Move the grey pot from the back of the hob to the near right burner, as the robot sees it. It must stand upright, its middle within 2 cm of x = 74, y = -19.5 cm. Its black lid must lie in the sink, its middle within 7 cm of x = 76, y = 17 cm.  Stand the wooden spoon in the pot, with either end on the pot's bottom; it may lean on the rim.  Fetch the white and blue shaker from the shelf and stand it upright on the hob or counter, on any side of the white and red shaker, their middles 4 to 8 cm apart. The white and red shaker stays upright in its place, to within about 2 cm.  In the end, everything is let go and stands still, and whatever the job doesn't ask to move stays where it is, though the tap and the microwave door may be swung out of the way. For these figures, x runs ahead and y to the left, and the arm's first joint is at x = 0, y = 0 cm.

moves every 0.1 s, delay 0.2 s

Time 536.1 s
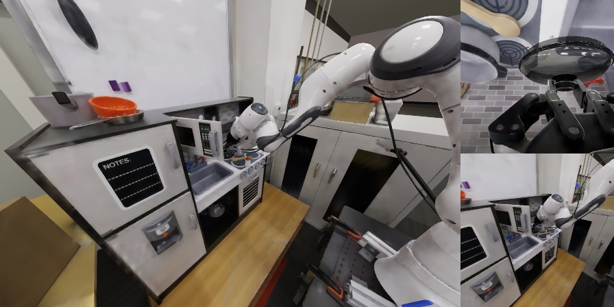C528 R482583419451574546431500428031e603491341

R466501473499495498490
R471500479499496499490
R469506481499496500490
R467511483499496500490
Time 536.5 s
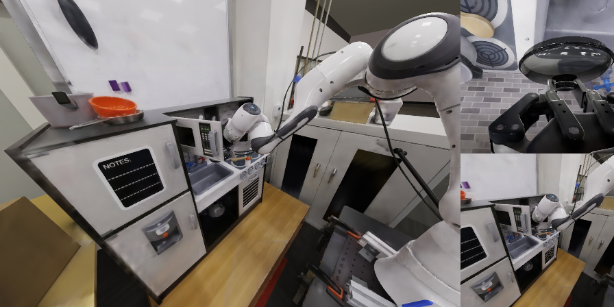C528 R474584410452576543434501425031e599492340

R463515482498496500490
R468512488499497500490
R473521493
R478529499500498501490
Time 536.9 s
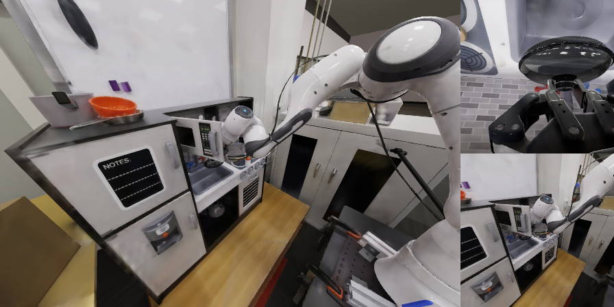C528 R466588402452578540436501423031e595494340

R481539501
R484530504
R485532505501500504490
R487531507501500504490
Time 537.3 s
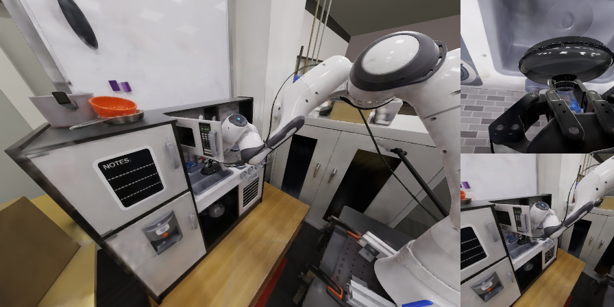C528 R463597399454580539438502422031e591498341

R488529508501500505490
R488528507500499505490
R488524506500499505490
R488520505501499505490
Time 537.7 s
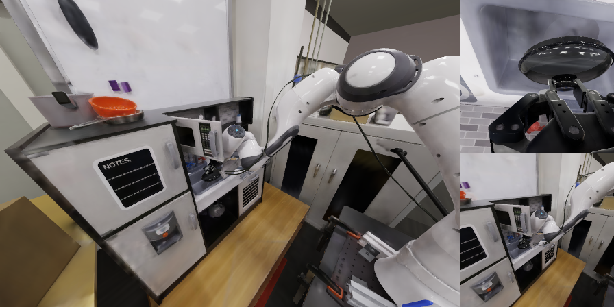C528 R463608400454580539438502422031e587504344

R488515504501500505490
R488512504501500505490
R488509503501499505490
R489508504500499505490
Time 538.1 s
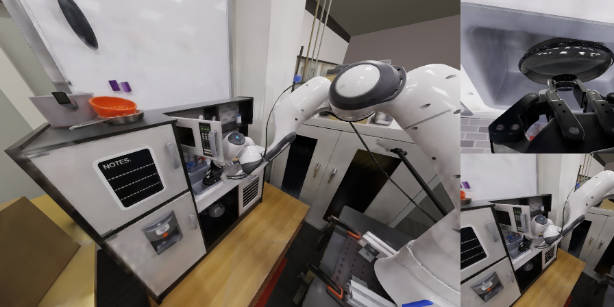C528 R463614400454580539437502422031e585508345

R490508504500499504490
R491509503500499504490
R491509503501499504490
R490506502501499504490
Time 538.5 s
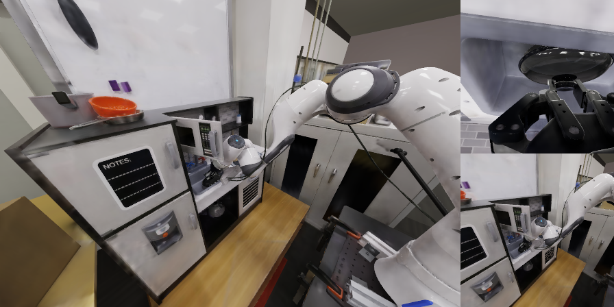C528 R462617400454580539437502422031e584510346

R490504502500499504490
R491503501500499504490
R492503501500499504490
R492503501500499504490
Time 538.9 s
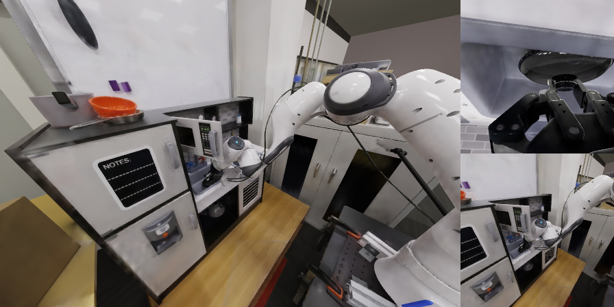C528 R462618400454579540437502422031e583511346

R492503501500499504490
R492503501500499504490
R492503501500499504490
R493503501500499504490
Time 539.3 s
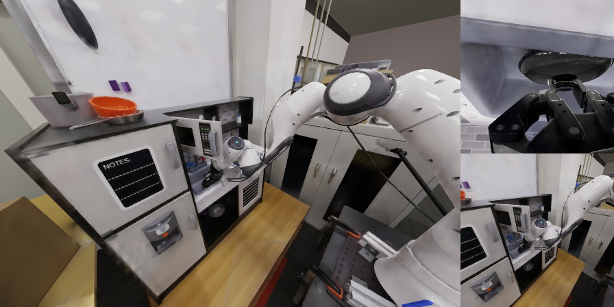C528 R462618401453579540438502422031e583511346

R493503501500499504490
R493503501500499503490
R492503501500499503490
R492503501500499503490
R492503501500499503490
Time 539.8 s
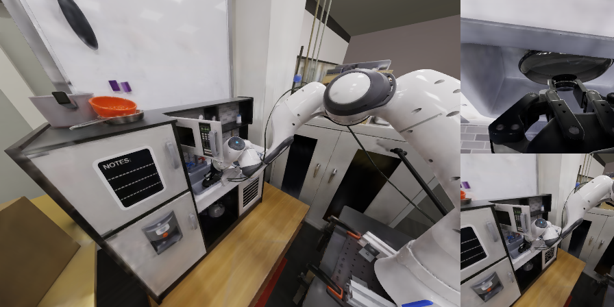C528 R462618401453579540438502422031e583511346

R493503501500499503490
R493503501500499503490
R494503501500499503490
R494503501500500503490
R495503501
R495503500
